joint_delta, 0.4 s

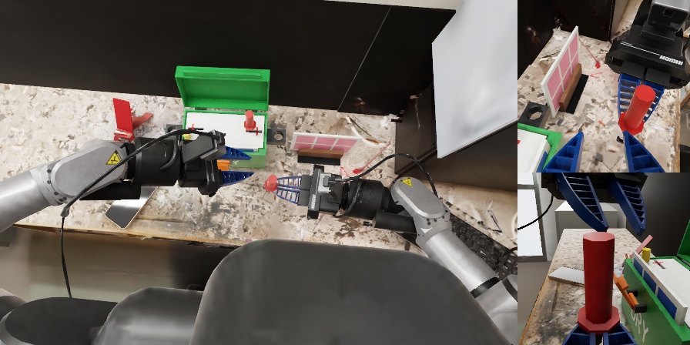R joints -20 -40 42 -79 38 -56 -30, 296 1 163, 8 99 -7, 100 -8 1, 5. L joints -28 74 -47 -118 -63 -29 -29, 319 61 227, 17 -85 -49, -96 -26 11, 32. Camera 125 17 914, 26 2 -97, 8 -100 0

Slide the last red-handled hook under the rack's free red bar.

R480509510516505489507495 L448508486498475447489505
